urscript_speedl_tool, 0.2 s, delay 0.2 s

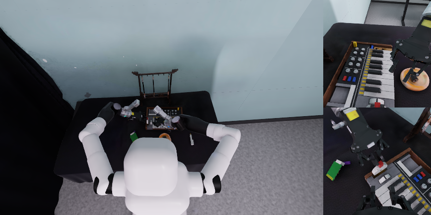R -58 1117 641, -63 64 45, 58 0 82, 29. L -139 1147 686, 80 59 7, 11 -4 -99, 11. Camera 1257, -1 82 57, 100 1 0

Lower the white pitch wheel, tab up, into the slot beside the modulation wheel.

speedl(in_tool([0.000, 0.000, 0.000, 0.00, 0.00, 0.00]), a=5) # right
rq_move(147) # right
speedl(in_tool([-0.013, 0.001, 0.008, 0.00, 0.00, 0.00]), a=5) # left
rq_move(255) # left
